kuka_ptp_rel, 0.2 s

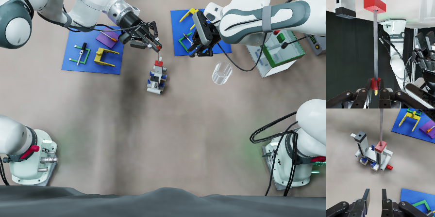R joints -37 20 77 -139 25 155 -92, 365 -120 167, -14 51 -85, 96 27 0, 24. L joints -18 37 -14 -104 -72 86 -41, 341 21 248, -70 -72 0, 72 -70 0, 16. Camera -172 1 1146, 29 0 -96, 1 -100 1

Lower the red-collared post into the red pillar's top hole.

R: GRIP(24.0)
L: PTP_REL {A1 0.02, A2 0.06, A3 -0.02, A4 0.02, A5 0.01, A6 0.00, A7 0.01}
L: GRIP(0.4)
